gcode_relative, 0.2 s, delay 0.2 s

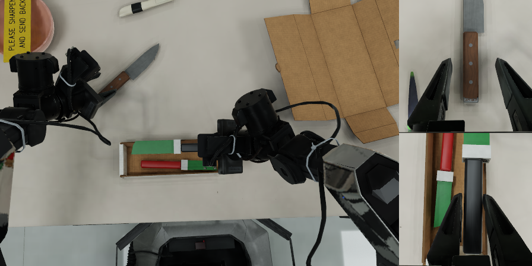R 332 -14 68, 13 70 -70, 99 -5 13, 18. L 480 188 65, 45 -54 -71, -76 -65 1, 45. Camera 202 5 909, 19 -1 -98, -7 -100 0

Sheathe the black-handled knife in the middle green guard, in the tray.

T1 G91 G1 X1.0 Y0.6 Z-3.8 A-0.3 B0.4 C0.1 S0.0
T2 G91 G1 X0.0 Y0.0 Z0.0 A0.0 B0.0 C0.0 S46.1
